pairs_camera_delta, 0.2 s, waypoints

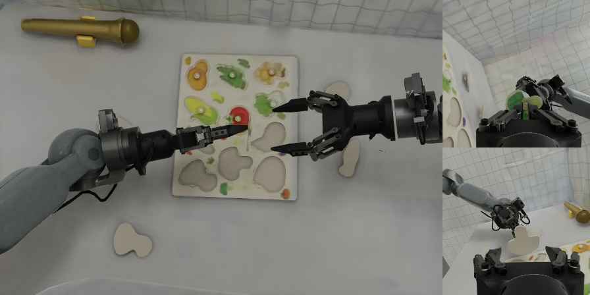R 93 -31 984, -95 9 30, 8 -85 52, 78. L 35 -33 992, 98 -20 -1, 0 4 -100, 10. Camera 1086, 0 -31 -95

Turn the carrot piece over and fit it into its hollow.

R: position x=+40 y=+0 z=+0 rotation rx=+4.0 ry=+2.8 rz=-5.7 grip=-30 | L: position x=-10 y=+9 z=+13 rotation rx=-0.2 ry=-8.2 rz=+2.6 grip=-10
